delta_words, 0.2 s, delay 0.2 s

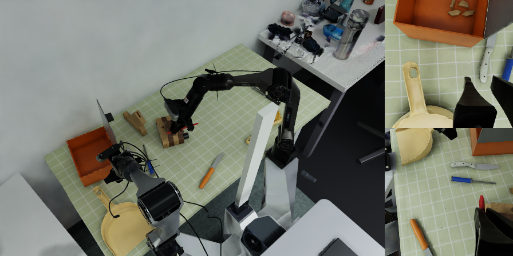R -70 959 726, -48 84 -28, -44 4 90, 6. L -256 1034 582, -20 91 35, 80 -6 60, 32. Camera 1147, 0 79 61, 100 0 0

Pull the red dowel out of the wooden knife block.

R right 16 down 54 near 46 tipaway 2 ccw 13 tipright 1 close 6 L left 15 up 2 near 11 tipnear 4 ccw 2 tipright 2 close 1
